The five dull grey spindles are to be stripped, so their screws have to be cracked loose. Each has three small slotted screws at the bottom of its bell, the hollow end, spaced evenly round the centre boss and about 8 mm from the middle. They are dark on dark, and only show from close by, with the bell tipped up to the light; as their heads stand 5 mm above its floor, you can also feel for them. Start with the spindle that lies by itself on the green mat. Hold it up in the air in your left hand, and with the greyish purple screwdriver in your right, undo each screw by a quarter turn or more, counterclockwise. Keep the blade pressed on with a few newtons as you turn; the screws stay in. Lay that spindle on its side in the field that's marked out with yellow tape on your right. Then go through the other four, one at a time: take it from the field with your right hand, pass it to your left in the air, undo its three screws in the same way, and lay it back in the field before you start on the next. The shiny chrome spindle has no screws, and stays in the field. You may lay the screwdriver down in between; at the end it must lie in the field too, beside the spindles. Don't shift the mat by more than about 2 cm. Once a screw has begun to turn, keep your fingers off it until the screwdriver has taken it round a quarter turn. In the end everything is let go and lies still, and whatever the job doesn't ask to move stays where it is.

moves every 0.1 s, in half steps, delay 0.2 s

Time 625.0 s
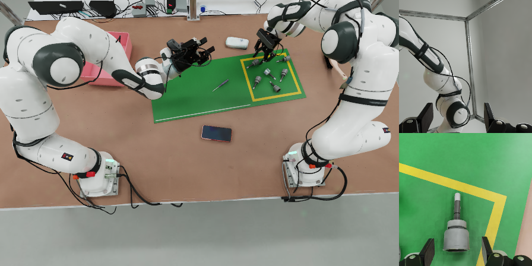C572 R592751446463590476449502586060e627621365 L516663400582446517447416489064e399609339

R496506492
R496504492
R496502494
R496502494
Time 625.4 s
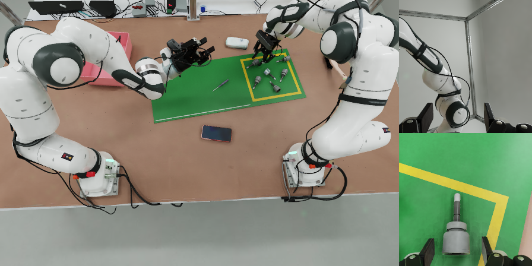C572 R591753446464590476449502586060e627621366 L516663400582446517447416489064e399609339

R496502492
R498498492
R500496492
R500492494
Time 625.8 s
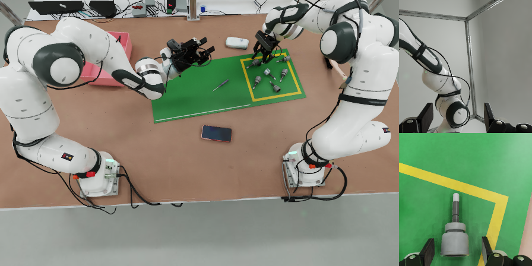C572 R591754446464590477449501586060e627621366 L516663400582446517447416489064e399609339

R502490496
R500492498
R500496500
hold
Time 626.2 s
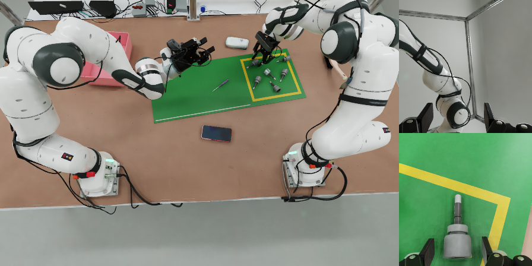C572 R591753445464591478449501586060e627621365 L516663400582446517447416489064e399609339

hold
hold
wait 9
R500502502500500500460
R500502502500500500460
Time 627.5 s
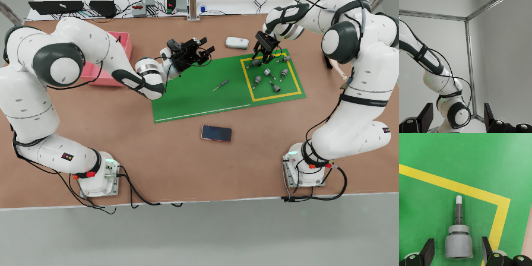C572 R591753445464591478449501586060e627620365 L516663400582446517447416489064e399609339

R500502502500500500460
R500500502500500500460
R500500502500500500468
R500500502500500500468
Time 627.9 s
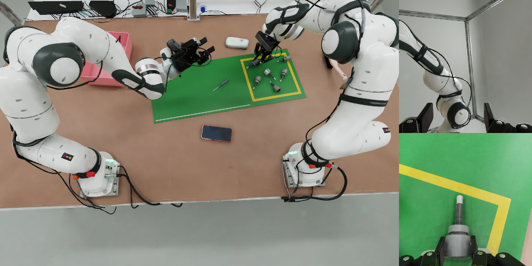C572 R591753445464591478449501586033e627620365 L516663400582446517447416489064e399609339

R500500502500500500468
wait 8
R500454502
R500408502
R498366496
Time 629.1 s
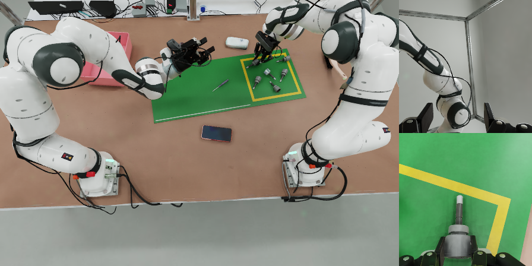C572 R591753445464591478449501586033e627620364 L516663400582446517447416489064e399609339

R499334486
R487324469500504494490
R476330453501508488490
R461350430503512482490
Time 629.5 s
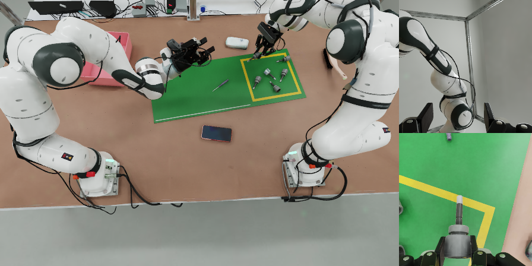C572 R589738448462590478448498586033e627614360 L516663400582446517447416489064e399609339

R452370412503514476490
R448382402503516474490
R448386398503516474490
R452386402505516474490
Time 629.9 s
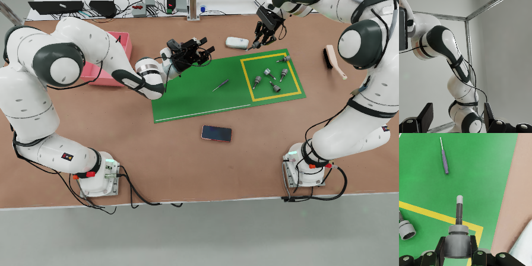C572 R579715444464592482453499588033e626604348 L516663400582446517447416489064e399609339

R456386406507518476490
R456386406507518476490
R456386408507518476490
R456388410507518476490
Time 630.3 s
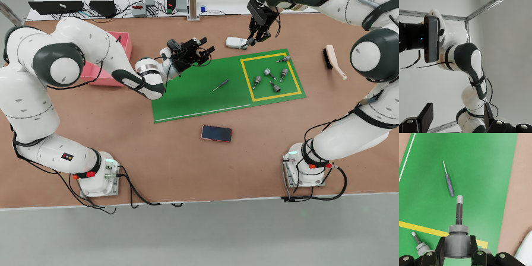C572 R567697433471595487459501591033e624595335 L516663400582446517447416489064e399609339

R454388414507518474490
R453388418507518474490
R451386424509518474490
R451384430509520476490
